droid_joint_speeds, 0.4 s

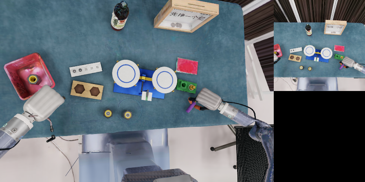R joints 50 -86 -45 -53 -88 82 28, 317 -276 24, -37 31 -88, 65 76 0, 17, tips -12 100 117, -26 121 138, -29 76 89, -43 78 74, -58 79 61. L joints 3 -73 -74 -72 29 -53 103, 336 366 150, -18 -18 -97, 69 -72 0, 0, tips 2 101 108, 24 105 137, 23 80 76, 40 82 68, 57 81 60. Camera 350 246 894, 5 -25 -97, -3 -97 25

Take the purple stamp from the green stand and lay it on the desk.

[-0.07, -0.11, 0.00, 0.20, 0.00, -0.01, 0.12, 1.00, 0.000, 0.000, 0.000, 0.000, 0.000, 0.000, 0.000, 0.000, 0.000, 0.000, 0.000, 0.000, 0.000, 0.000, 0.000, 0.00, 0.00, 0.00, 0.00, 0.00, 0.00, 0.00, 1.00, 0.000, 0.000, 0.000, 0.000, 0.000, 0.000, 0.000, 0.000, 0.000, 0.000, 0.000, 0.000, 0.000, 0.000, 0.000]
